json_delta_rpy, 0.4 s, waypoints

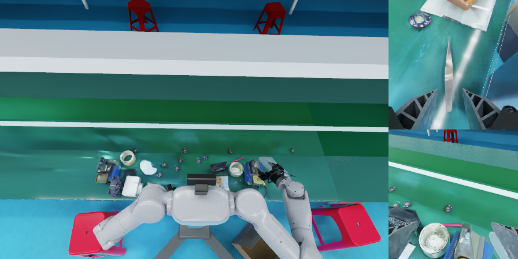R 257 -397 297, 76 32 -57, 38 -92 -1, 82. L 135 114 32, 24 -52 -82, -91 -42 0, 29. Camera -119 41 1436, 48 -2 -88, 0 -100 2

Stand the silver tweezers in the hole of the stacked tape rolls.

{"left": {"position": {"x": 4.0, "y": -6.0, "z": -14.0}, "rotation": {"roll": -0.2, "pitch": 0.1, "yaw": -1.0}, "grip": 0.34}}
